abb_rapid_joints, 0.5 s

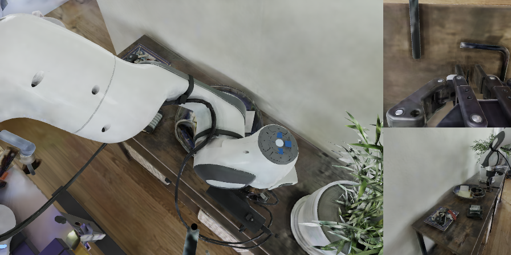R joints -21 45 -22 -94 23 136 -55, 520 -441 20, 1 0 -100, 0 100 0, 20. Camera 307 -437 728, 35 29 -89, 65 -76 1
MoveAbsJ [-21.1,45.2,-22.1,-94.1,23.4,136.0,-54.9], vmax, fine, tool0;
g_MoveTo 19.9;

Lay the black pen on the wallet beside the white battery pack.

MoveAbsJ [-14.6,43.9,-29.8,-92.9,13.7,131.1,-46.1], vmax, fine, tool0;
g_MoveTo 27.5;
